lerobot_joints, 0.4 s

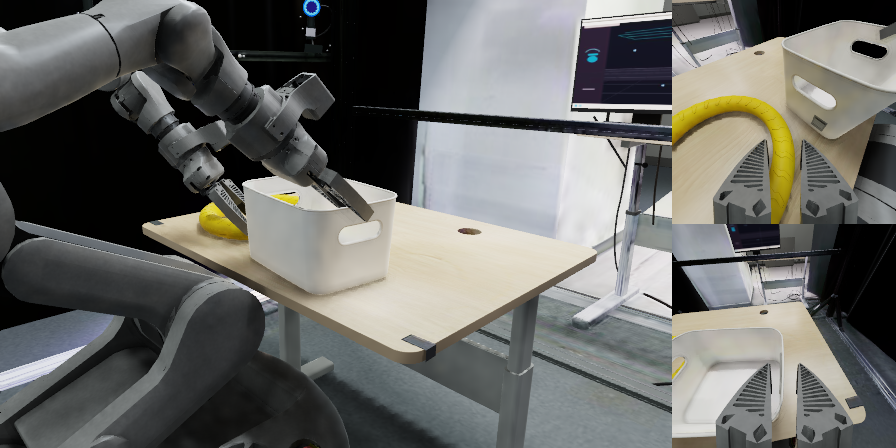R joints -109 -16 -3 -149 40 -53 -42, 406 -227 143, 74 -9 -66, -15 -99 -4, 47. L joints 72 57 30 -118 -35 40 -14, 446 110 38, 42 -50 -76, -77 -64 0, 60. Camera -164 -785 353, 66 69 -28, 72 -69 0
{"right_j1.pos": -109.3, "right_j2.pos": -15.7, "right_j3.pos": -3.2, "right_j4.pos": -149.4, "right_j5.pos": 40.2, "right_j6.pos": -52.9, "right_j7.pos": -42.0, "right_grip.pos": 39, "left_j1.pos": 72.1, "left_j2.pos": 57.1, "left_j3.pos": 30.1, "left_j4.pos": -117.7, "left_j5.pos": -35.2, "left_j6.pos": 40.1, "left_j7.pos": -13.6, "left_grip.pos": 50}

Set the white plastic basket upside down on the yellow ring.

{"right_j1.pos": -114.2, "right_j2.pos": -19.9, "right_j3.pos": -0.6, "right_j4.pos": -160.2, "right_j5.pos": 39.2, "right_j6.pos": -57.2, "right_j7.pos": -41.9, "right_grip.pos": 40, "left_j1.pos": 79.9, "left_j2.pos": 66.0, "left_j3.pos": 22.1, "left_j4.pos": -127.4, "left_j5.pos": -37.4, "left_j6.pos": 37.3, "left_j7.pos": -11.2, "left_grip.pos": 51}
